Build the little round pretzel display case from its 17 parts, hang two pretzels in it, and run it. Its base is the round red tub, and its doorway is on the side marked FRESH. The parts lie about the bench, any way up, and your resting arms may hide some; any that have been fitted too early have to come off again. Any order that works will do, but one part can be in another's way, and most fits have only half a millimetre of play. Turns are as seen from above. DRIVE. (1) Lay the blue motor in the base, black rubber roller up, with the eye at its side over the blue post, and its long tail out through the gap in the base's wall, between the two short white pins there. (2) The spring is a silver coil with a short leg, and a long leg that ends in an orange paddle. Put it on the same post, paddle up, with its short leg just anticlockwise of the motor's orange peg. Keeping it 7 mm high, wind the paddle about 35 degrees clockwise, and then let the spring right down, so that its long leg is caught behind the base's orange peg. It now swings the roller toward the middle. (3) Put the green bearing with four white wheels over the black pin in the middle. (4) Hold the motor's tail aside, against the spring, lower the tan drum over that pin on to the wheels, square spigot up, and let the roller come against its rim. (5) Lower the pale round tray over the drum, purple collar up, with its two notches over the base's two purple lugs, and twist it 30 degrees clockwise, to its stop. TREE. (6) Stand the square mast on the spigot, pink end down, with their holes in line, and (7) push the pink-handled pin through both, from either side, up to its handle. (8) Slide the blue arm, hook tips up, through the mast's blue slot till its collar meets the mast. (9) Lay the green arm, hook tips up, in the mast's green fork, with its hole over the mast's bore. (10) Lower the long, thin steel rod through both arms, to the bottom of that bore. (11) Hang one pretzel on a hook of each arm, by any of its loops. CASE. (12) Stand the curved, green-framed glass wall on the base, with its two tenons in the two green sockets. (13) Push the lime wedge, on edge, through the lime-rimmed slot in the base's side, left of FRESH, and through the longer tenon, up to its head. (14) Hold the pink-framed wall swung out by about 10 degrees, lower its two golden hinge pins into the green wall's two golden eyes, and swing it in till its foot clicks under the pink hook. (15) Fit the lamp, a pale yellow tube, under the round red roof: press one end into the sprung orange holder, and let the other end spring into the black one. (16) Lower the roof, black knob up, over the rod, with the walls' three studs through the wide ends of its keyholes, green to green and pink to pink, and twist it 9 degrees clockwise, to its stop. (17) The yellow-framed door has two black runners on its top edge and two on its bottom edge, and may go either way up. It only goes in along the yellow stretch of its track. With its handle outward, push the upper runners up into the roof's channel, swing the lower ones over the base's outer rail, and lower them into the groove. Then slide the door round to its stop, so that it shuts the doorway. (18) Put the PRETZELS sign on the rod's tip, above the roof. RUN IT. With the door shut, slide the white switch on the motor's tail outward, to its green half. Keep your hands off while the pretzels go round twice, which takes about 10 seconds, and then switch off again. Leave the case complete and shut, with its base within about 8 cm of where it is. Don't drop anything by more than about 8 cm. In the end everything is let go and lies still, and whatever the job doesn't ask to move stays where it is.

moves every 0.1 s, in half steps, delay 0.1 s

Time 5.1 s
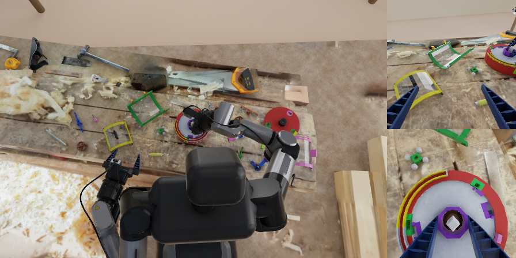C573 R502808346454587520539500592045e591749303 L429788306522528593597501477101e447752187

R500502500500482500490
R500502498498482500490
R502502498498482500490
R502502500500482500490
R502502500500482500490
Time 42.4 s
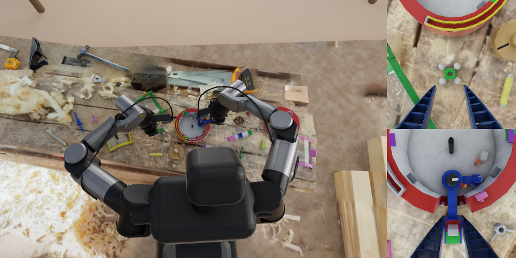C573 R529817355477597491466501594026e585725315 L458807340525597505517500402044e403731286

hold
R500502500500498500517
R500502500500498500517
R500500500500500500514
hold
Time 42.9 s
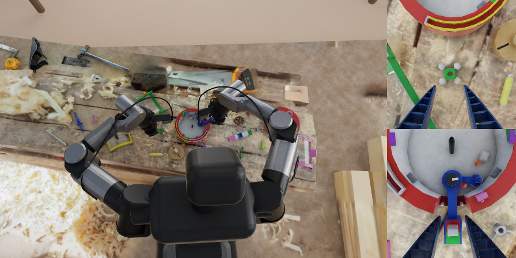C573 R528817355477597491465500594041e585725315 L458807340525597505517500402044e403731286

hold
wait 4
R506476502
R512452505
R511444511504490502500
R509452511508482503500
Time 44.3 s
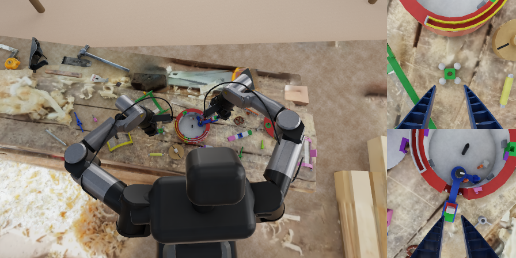C573 R532807358476597492439491579027e589720314 L458807340525597505517500402044e403731286

R505500510512466503500
R505500508512464503500
R503500510512466503500
R505500510510466503500
R505500510510466503500
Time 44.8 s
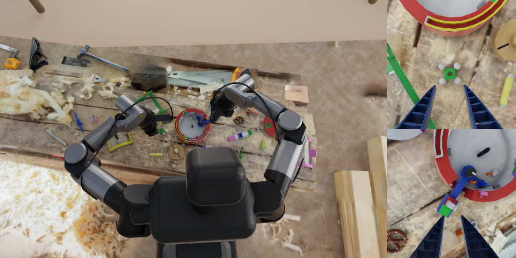C573 R533807360475597495417482553027e590721314 L458807340525597505517500402044e403731286

R503500508510466503500
R503502508512464503500
R503502510512466503500
R505502510512466503500
R505500510512466503500
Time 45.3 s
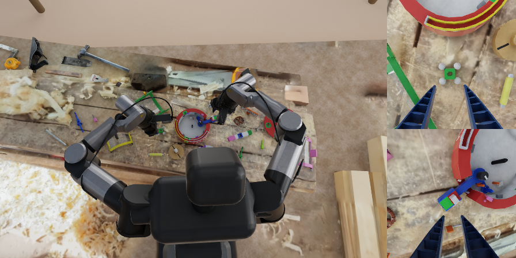C573 R534807362474597496405476521027e590722314 L458807340525597505517500402044e403731286

R505500510512466501500
R505500510512466501500
R505500510512466501500
R505500510512466501500
R503500510512466503500
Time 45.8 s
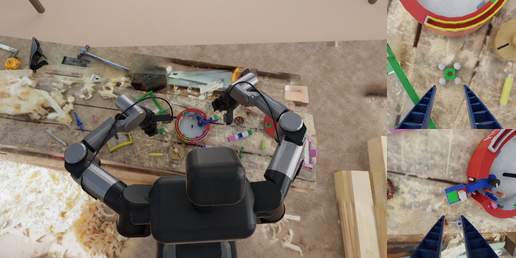C573 R535807365474596498404474486027e591723313 L458807340525597505517500402044e403731286

R503502510512466503500
R505502510512466501500
R503500510512466501500
R501500508512464501500
R503502508512464501500
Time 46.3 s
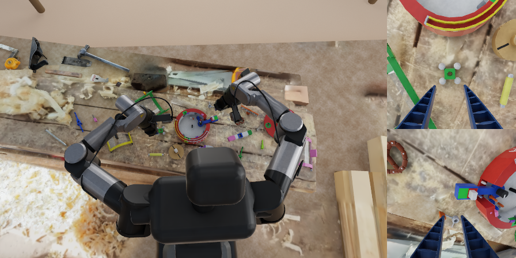C573 R536807367472596500415476453027e591723313 L458807340525597505517500402044e403731286

R503502510512466501500
R503502510512466501500
R503500508512466499500
R503500508512466499500
R503500510512466501500
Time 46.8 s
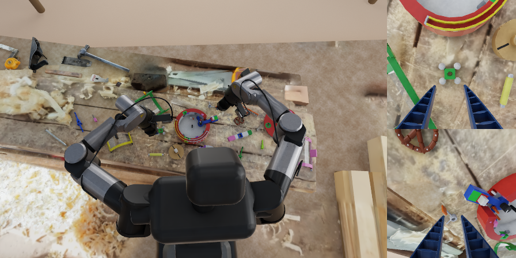C573 R537807370472596502436483425027e590724313 L458807340525597505517500402044e403731286

R503502510512466501500
R503502508512466499500
R501500508512466499500
R503500510512466499500
R503500510512466499500
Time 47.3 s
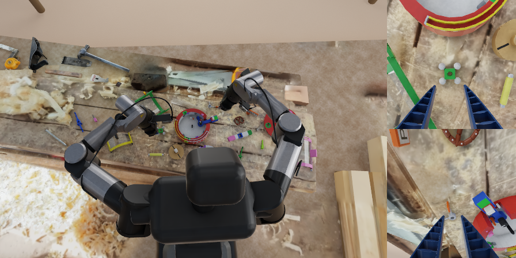C573 R538807372471596504461492408027e590725313 L458807340525597505517500402044e403731286

R503502508512466499500
R502502504508480501500
hold
hold
hold
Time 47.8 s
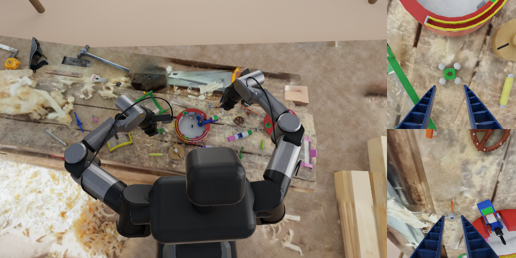C573 R539807373471595505481499402027e589726313 L458807340525597505517500402044e403731286

hold
R490524503e484512505
R475568506e455534507
R474582502e449540506
R488550495e470524502
R500512500
R500500500
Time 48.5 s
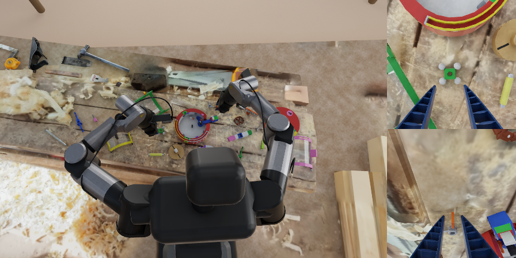C573 R535818374471595505482500402027e582731314 L458807340525597505517500402044e403731286

hold
hold
hold
R500500500500500500474
R500500500500500500474
R500500500500500500487
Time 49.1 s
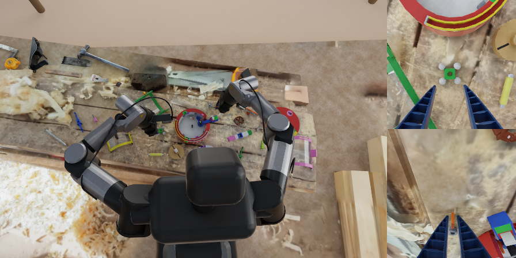C573 R535818374471595505482500402009e582731314 L458807340525597505517500402044e403731286

hold
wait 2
R500482500
R500464500
R500454502
R500454502
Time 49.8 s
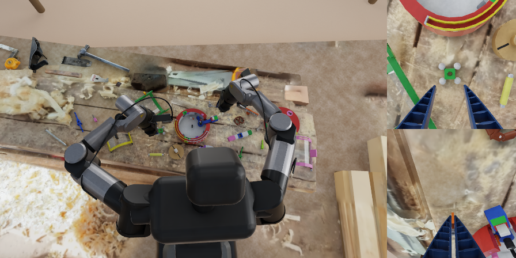C573 R535814374471595505481500402004e584729314 L458807340525597505517500402044e403731286

R500470502
R498488502
hold
hold
R505490484498516498497
R510480471496532496497
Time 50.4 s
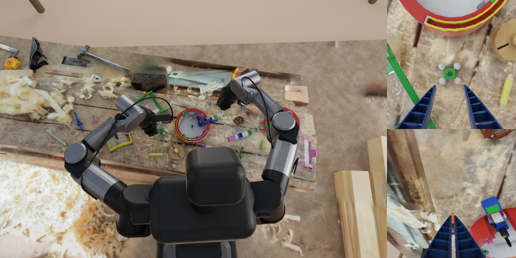C573 R535809374471595506479499402004e587726314 L458807340525597505517500402044e403731286

R517478465498536494497
R515480465498536494497
R515484463498534496497
R513486465498534496497
R515490463500534496497
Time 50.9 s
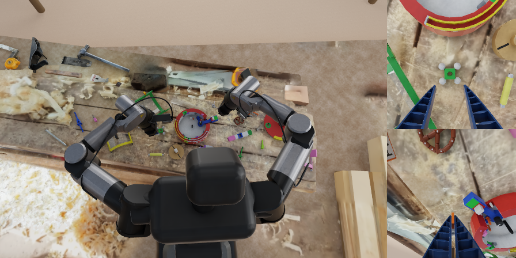C573 R538805366477597511449498414004e597720311 L458807340525597505517500402044e403731286

R513492465500534496497
R515496463500536498497
R513498465500536498497
R515502463502534498497
R515504463502534498497
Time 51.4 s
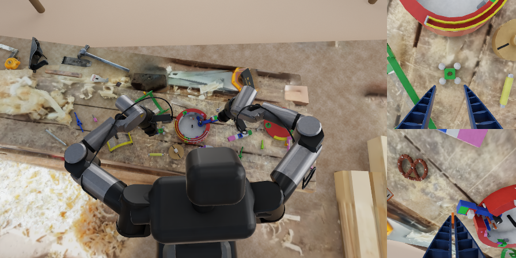C573 R542803357485597519420499440004e604715307 L458807340525597505517500402044e403731286

R515508461502536498497
R513512461502536498497
R513516461502534500497
R515520463502536500497
R515524461504536500497
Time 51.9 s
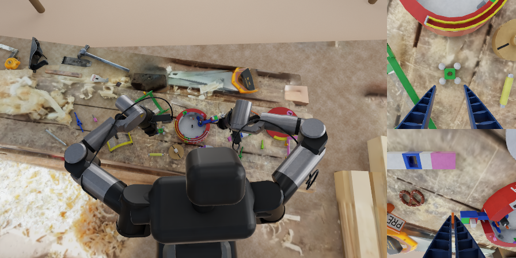C573 R544805349492597525406500467004e607715305 L458807340525597505517500402044e403731286

R513524461504536502497
R511530461502532502497
R508534467502526500497
R504524476502514500497
R501522488
